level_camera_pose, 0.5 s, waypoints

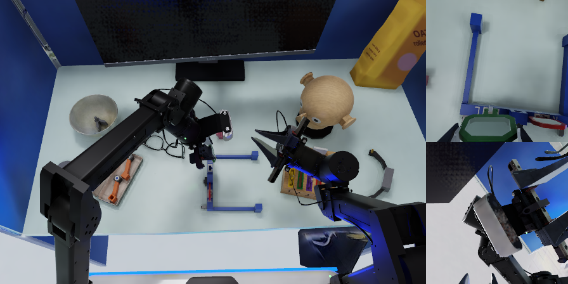R 103 626 343, -89 -15 42, -40 69 -60, 17. L -6 737 363, 50 87 -2, 13 -10 -99, 45. Camera 864, 0 89 46, 100 0 0
R526657336411485542460569440017 L499684341550587498513490401045

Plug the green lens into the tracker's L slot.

R526657336411485542460569440018 L498696339527596500500500400000
